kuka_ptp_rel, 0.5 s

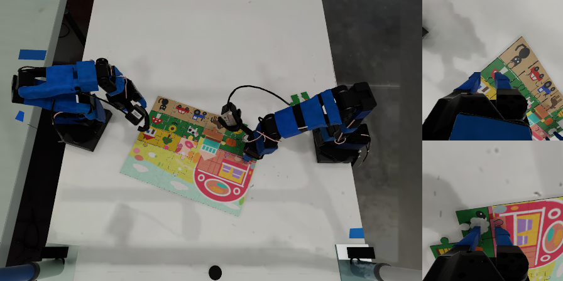R joints -8 5 30 45 58, -53 -100 22, -4 18 -98, -93 37 10, 18. L joints -33 -49 62 66 17, 48 181 57, 7 -19 -98, 56 -81 20, 17. Camera -262 -18 636, 37 2 -93, 8 -100 1

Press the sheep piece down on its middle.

R: PTP_REL {A1 -0.24, A2 -0.64, A3 5.27, A4 -4.98, A5 -0.24}
R: GRIP(17.3)
L: GRIP(17.3)
